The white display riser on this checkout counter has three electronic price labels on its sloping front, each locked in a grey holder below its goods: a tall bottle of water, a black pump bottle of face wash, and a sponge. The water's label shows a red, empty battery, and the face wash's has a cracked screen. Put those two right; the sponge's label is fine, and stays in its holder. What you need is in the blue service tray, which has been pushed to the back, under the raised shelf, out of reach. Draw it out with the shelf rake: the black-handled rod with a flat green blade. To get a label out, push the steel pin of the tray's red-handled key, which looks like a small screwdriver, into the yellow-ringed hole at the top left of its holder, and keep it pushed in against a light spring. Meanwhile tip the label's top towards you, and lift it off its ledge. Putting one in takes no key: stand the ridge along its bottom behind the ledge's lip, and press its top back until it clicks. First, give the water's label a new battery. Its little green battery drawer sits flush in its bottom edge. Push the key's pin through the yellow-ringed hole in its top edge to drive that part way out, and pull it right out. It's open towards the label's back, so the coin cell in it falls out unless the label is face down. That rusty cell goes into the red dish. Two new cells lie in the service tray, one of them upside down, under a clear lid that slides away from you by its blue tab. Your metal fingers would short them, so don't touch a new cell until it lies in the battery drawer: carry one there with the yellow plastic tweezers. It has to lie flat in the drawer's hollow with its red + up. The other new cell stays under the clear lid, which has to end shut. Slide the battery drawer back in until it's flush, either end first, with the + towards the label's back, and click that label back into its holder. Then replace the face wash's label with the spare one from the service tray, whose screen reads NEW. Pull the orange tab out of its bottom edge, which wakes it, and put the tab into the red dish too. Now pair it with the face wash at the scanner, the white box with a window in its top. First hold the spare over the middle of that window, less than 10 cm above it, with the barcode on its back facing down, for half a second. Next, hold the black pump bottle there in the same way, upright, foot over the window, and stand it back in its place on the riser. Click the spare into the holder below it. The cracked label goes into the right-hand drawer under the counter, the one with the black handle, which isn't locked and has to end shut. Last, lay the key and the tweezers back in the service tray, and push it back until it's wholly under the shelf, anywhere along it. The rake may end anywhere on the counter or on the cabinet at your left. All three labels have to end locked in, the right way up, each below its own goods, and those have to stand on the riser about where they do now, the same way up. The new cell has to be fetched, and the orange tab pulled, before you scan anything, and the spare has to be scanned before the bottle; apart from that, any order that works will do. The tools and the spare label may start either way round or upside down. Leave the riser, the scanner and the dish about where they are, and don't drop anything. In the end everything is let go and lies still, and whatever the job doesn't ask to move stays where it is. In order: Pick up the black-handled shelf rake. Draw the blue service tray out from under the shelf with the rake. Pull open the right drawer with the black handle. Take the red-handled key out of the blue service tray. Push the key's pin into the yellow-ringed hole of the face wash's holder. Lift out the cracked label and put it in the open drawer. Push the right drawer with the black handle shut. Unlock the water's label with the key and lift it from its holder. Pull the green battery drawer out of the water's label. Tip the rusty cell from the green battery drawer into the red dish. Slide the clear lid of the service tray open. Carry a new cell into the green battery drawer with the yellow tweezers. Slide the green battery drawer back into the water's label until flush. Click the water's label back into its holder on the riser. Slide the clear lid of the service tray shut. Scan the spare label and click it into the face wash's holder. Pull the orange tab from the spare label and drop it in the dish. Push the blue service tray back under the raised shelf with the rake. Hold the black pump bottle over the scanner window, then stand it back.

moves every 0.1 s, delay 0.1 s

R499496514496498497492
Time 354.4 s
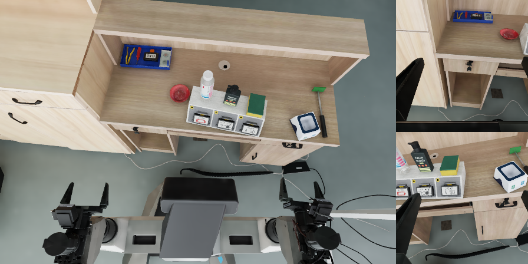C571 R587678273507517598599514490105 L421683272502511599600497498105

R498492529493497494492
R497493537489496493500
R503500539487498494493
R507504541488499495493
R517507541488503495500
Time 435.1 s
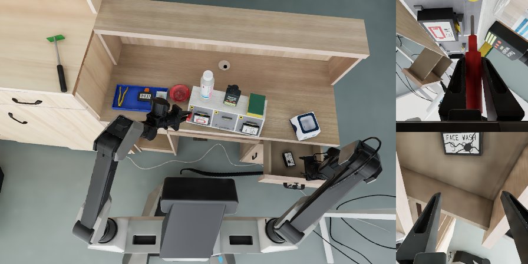C571 R626752298494594533510534406059 L500726351576551541519423561016

R509490466503506505486
R510503465503506505486
R508511463501507507492
R507519465500507507488
R506524467501506507489
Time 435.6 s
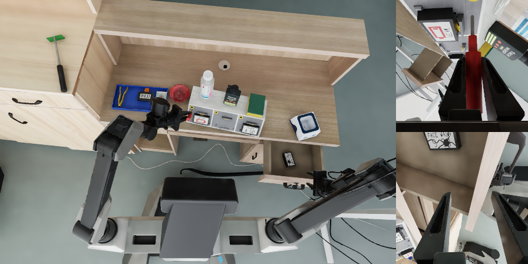C571 R629750285489592538501539408042 L500726351576551541519423561016

R504526470501505507493
R502519478500505505500
R501518488499503503500
R500518494
R499518495
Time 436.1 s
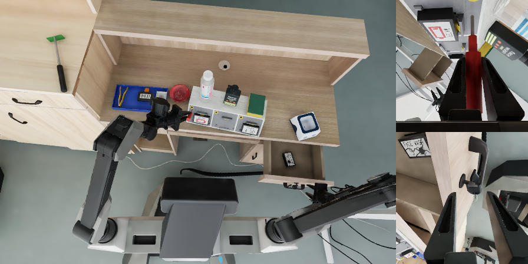C571 R631760274484590540492540409031 L500726351576551541519423561016

R499516496500501502500
R499513496
R500511497
R499509497
R500508498
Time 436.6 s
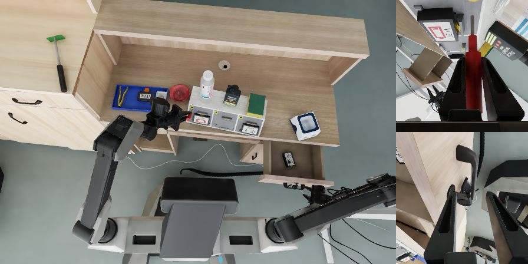C571 R631766272483590540491539408031 L500726351576551541519423561016

R500508498
R501507498
R500505498
R500502499
hold
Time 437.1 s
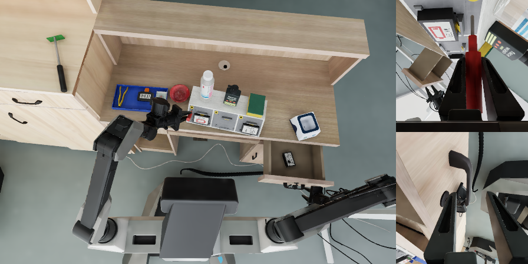C571 R631769272483590540491539408031 L500726351576551541519423561016

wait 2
R498510507
R495521513501500500500
R491524512
R490521508
R493516506
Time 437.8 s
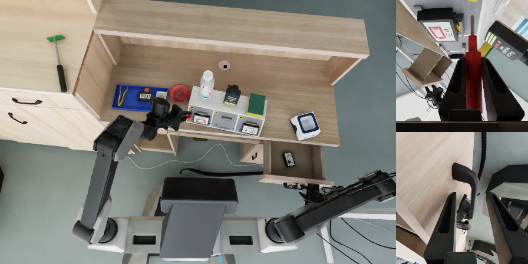C571 R631775275484590542491541409031 L500726351576551541519423561016

R495513505
R497508503500499501470
R499503502500499500470
R500500501500500500483
R499499502501500501494
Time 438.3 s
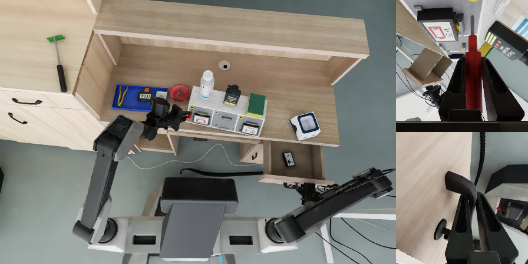C571 R629779276483590541491540409007 L500726351576551541519423561016

R500499502501500500493
R500499502501500500494
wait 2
R500499509503500500493
R500499517505500500494
R501500530508500500493
R502500538510500500494
R502500533509498499493
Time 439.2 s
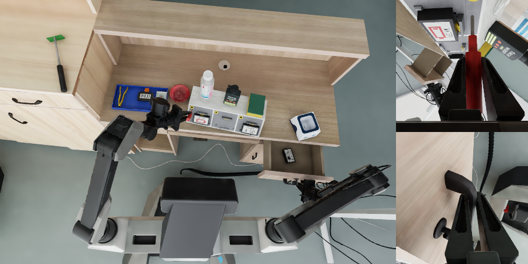C571 R630779283484587546489545411008 L500726351576551541519423561016

R502500533509498499493
R502500535509499499493
R502500532508499499493
R502500534508498498493
R502501536509499498493
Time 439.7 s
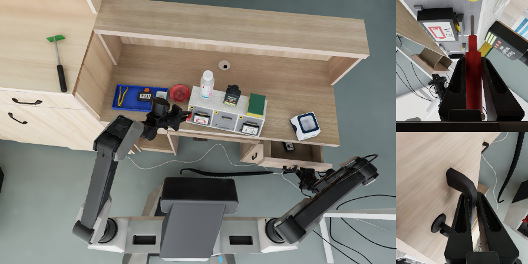C571 R632779298485580558490557419008 L500726351576551541519423561016

R502500533508498498493
R502501533508498498492
R502501534507499499492
R502501528506499499492
R502501526505499498492
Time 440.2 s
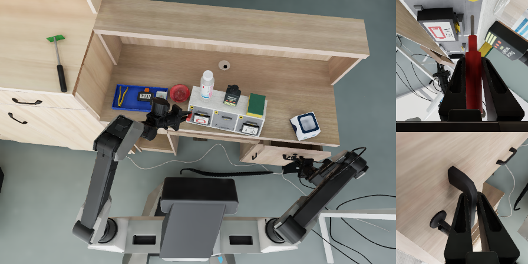C571 R633779314485572568491567426009 L500726351576551541519423561016

R502501523504500498492
R502502524504500498492
R502502520503499498492
R501502516503499499492
R501502512
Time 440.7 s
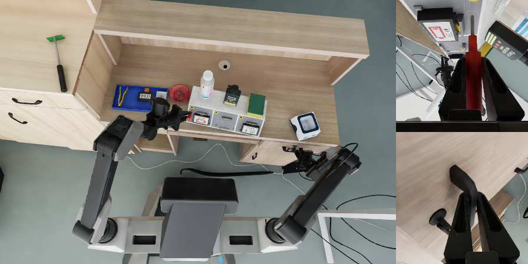C571 R634778324485567572492572431009 L500726351576551541519423561016

R501502510
R501502507500500499492
R501502507
R501502508501501499492
R501502509
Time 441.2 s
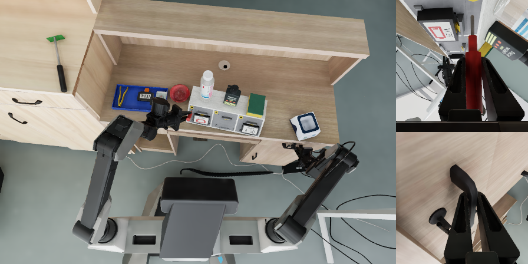C571 R634778328485566574493574433009 L500726351576551541519423561016

R501503507
R500502504
R500502504
R500502504
R500502504
R500502504
R500502504
R500502504
R500502504
R500502502500500499519
R500502501500500499519
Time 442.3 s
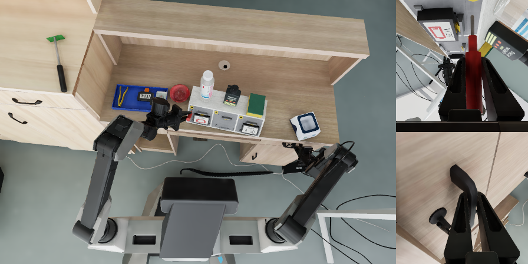C571 R634778329485565574492574433010 L500726351576551541519423561016

R503491489500500498515
R508480475
R506465468500500496500
R502455468500500494500
R483455484500497489507
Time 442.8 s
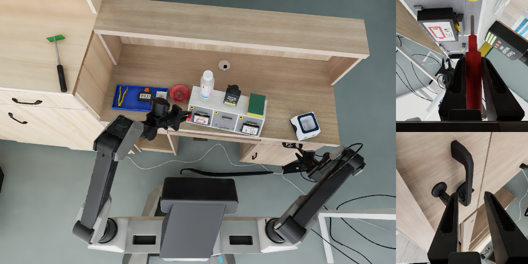C571 R633771320484565574495574433026 L500726351576551541519423561016

R468456500501495485507
R454459510501492484509
R450461510501491486506
R450460510501491486508
R451460510501491485505
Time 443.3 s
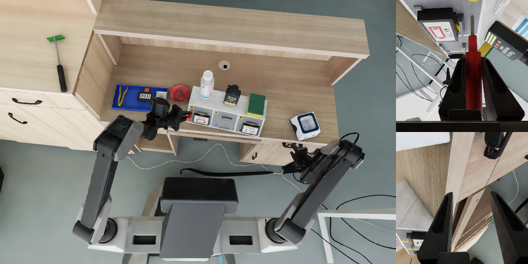C571 R616752320492567573517574434039 L500726351576551541519423561016

R450460511502490484508
R450460512502490484506
R455466511502491486508
R460470510503492488506
R464475509503493489500
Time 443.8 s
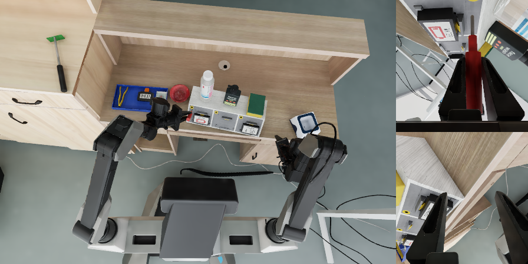C571 R595737325498568573541567438051 L500726351576551541519423561016

R476484505502495492500
R475485506502495492506
R473487506501495489506
R463484508501493489500
R474487506502495493500
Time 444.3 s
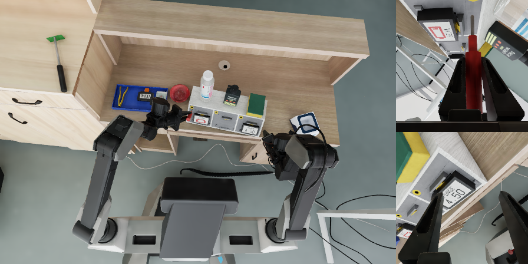C571 R583731327502568573554561442058 L500726351576551541519423561016

R473489507502495492506
R472492507501495489506
R461491508501492488500
R474492505501495492500
R473495505501495492506
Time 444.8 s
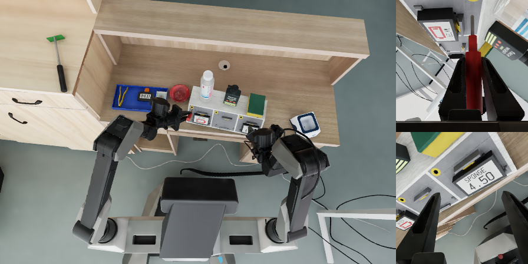C571 R567727331505566575569552449064 L500726351576551541519423561016

R471498506501495489506
R461499508501493488500
R474502504500495491500
R474505504500495491507
R472507505500496488506
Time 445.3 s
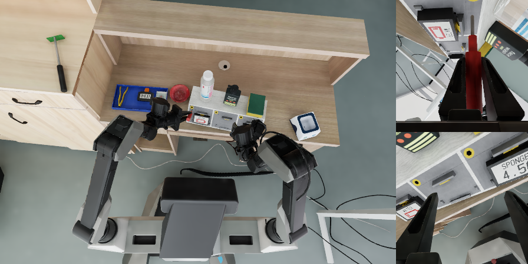C571 R554725334506564576578544456069 L500726351576551541519423561016

R463507506500494487500
R474506503500495491500
R475508503500495491506
R473510505500496488506
R464512506500494488500
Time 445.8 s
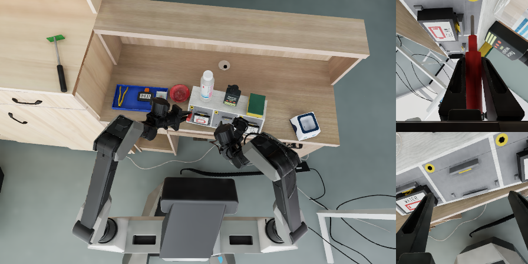C571 R541727337511562577587532462077 L500726351576551541519423561016

R476510503500495491500
R477511503500496491507
R474511505500496488507
R467512506500495488500
R476511503500496491500
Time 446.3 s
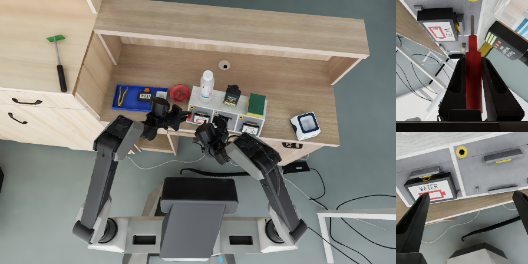C571 R525730341513560579594517471087 L500726351576551541519423561016

R482510503500497492506
R485508503500497491506
R486507503500498492500
R488507502500498493500
R491506502500499494500
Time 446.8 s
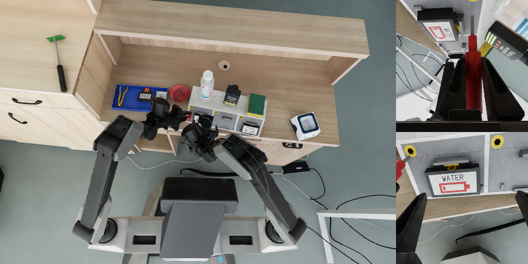C571 R515733343514558580597508477093 L500726351576551541519423561016

R494505502500499495500
R495504501500499495500
R496504501501500495500
R496504501501500495500
R496504501500499495500
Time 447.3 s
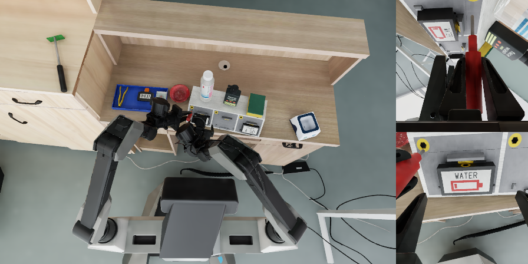C571 R511734344515557581598504479093 L500726351576551541519423561016

R499503501500500496500
R502502501
R503502500
R504501500
R504501500
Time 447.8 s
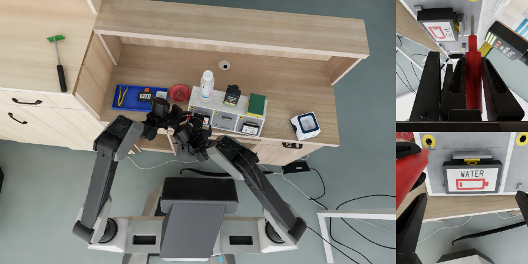C571 R509735344515557581598502480093 L500726351576551541519423561016

R504500500
R503501500
hold
hold
hold
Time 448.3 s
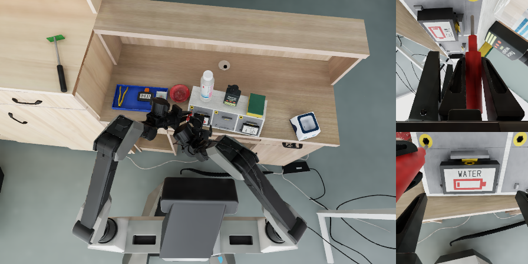C571 R510735344517557581598500479093 L500726351576551541519423561015

hold
L499502503
L498503506
L498503506
L497505507
L497506507
L497505507
L497503505
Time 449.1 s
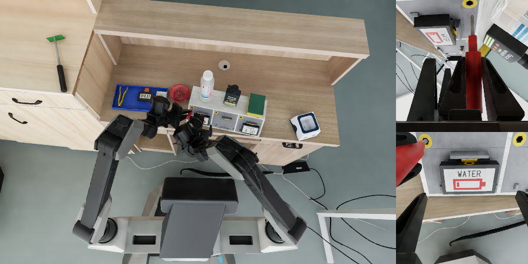C571 R510735344517557581598500479093 L500727353576550541519422560016

L498502503
L498502502
L499502501
L498502501
hold
hold
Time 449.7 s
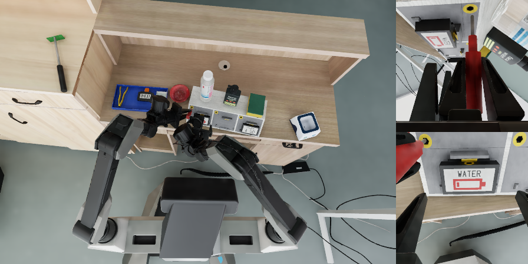C571 R510735344517557581598500479093 L500728354576550541519422560016

hold
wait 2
R500502502 L500500501
R501504504499500500500 L500501501
R501506505 L499502502
R502507505499500501500 L499503502
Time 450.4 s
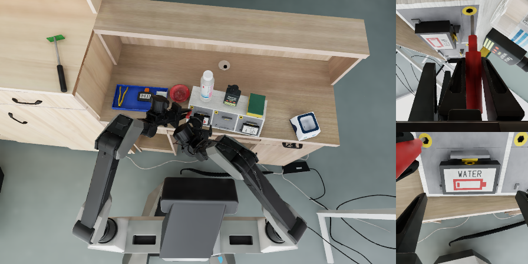C571 R510736344517557581598499479093 L500728354576550542519422560016

R502507505 L499503502
R501506505499500501500 L499502502
R501506505 L499502502
R501506505499500501500 L500503504
R501506504 L501503504
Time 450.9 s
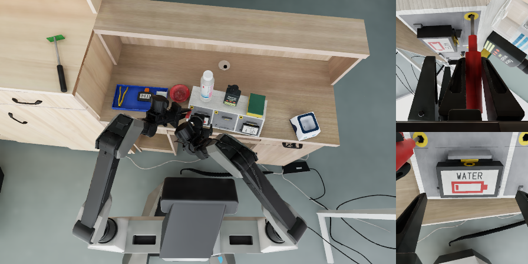C571 R511739346517558580598500479093 L499729355576550541519422560015

R501506505499501500496 L500504505
R501506505498501500500 L500504505
R501506505 L500503505
R501506505 L500503505
R501507505 L500504505
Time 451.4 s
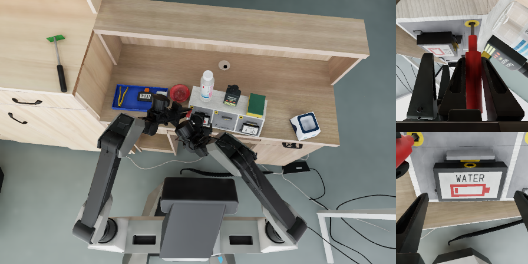C571 R511741348518560578598499479089 L500730357576550541519422560015

R501506504499500501500 L500505505
R501506505 L499503503
R501505507 L499501502
R501504506
R502505505
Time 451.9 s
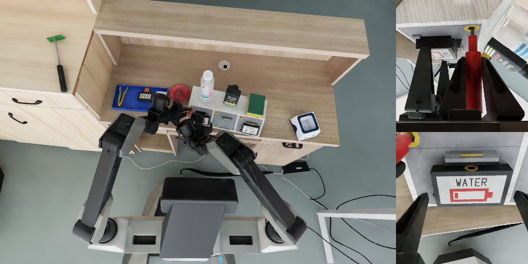C571 R512744350517560578598499479089 L500731358577550541519422560016

R501504506
R501504506
R500502504
hold
hold
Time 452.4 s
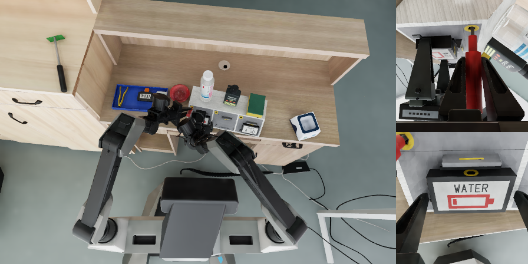C571 R512746352518561578598499479089 L500731358577550541519422560015

hold
R500500501500500501460
R500500500500500501460
R500500500500500501460
R500499501500500501460
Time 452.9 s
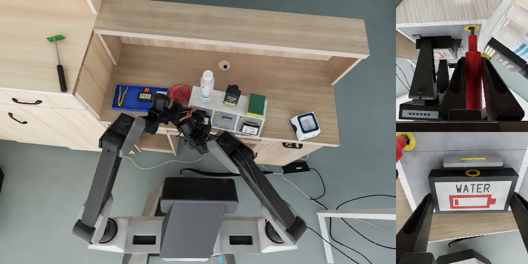C571 R512746352517561578598499479076 L500731358577550541519422560015

R500499501500500500460
R500499501500500500460
R501500500
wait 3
R500500499507500499490
R499499497513500497490
R499499497516500497490
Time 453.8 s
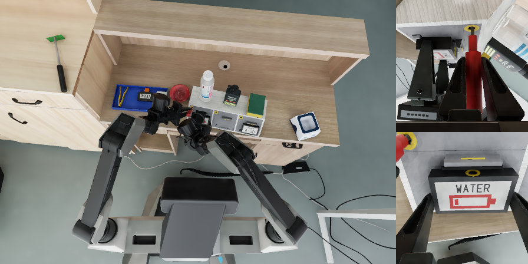C571 R512745352517559579598500480076 L500731358577550541519422560015

R499499497516500497490
R500498498512501498490
R501496499508501498490
R499492495502500499490
R498490490498500501490
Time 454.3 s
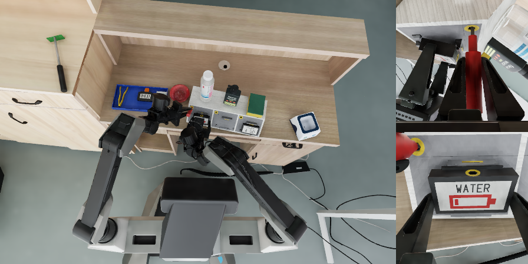C571 R512744352519539590598500480076 L500731358577550541519422560015

R495484482492500502490
R492479476489500503490
R491478485494499502490
R492482495
R496492499
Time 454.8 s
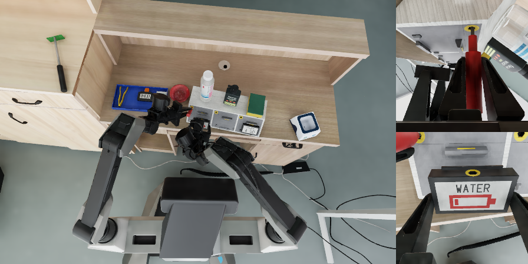C571 R511739345519549585598500479076 L500731358577550541519422560015

R498497499
R499498499
R499498499
R499498499
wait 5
R506487495501497497490 L501499498
R511474490501494494490 L502497496
